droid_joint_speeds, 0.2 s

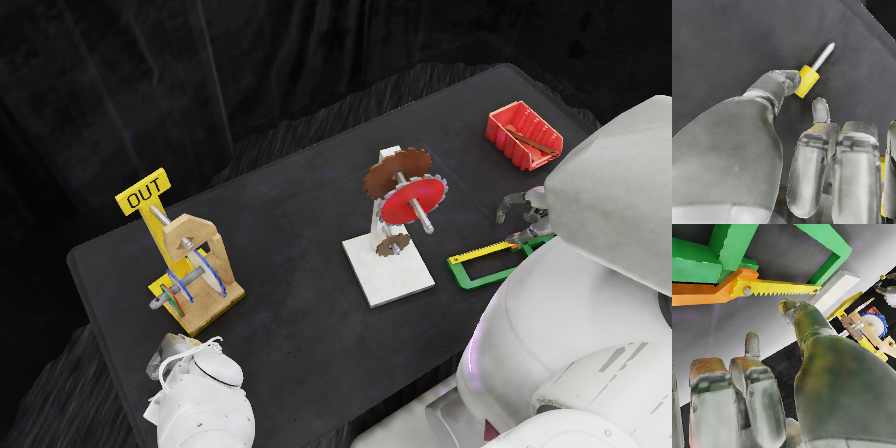R joints 83 -71 -54 113 -70 -50 -13, 326 -243 44, 22 53 -82, -89 44 5, 36, tips -47 -73 199, -45 -120 200, -24 -78 98, -3 -82 92, 18 -87 80. L joints 97 -63 -52 82 -130 1 -11, 464 465 23, 19 56 -80, 94 -33 0, 25, tips -45 76 196, -43 108 196, -25 75 101, -5 78 96, 15 81 86. Camera 65 416 960, 44 -35 -83, -61 -80 1

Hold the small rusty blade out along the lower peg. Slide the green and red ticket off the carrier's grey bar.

[-0.88, 0.49, 0.96, -0.36, 1.15, -0.23, 1.02, 0.69, 0.008, -0.013, -0.004, 0.007, 0.019, -0.004, 0.000, 0.000, 0.000, 0.000, 0.000, 0.000, 0.000, 0.000, 0.000, 0.18, -0.18, 0.07, 0.28, 0.18, 0.20, 0.02, 0.72, 0.000, 0.000, 0.000, 0.000, 0.000, 0.000, 0.000, 0.000, 0.000, 0.000, 0.000, 0.000, 0.000, 0.000, 0.000]
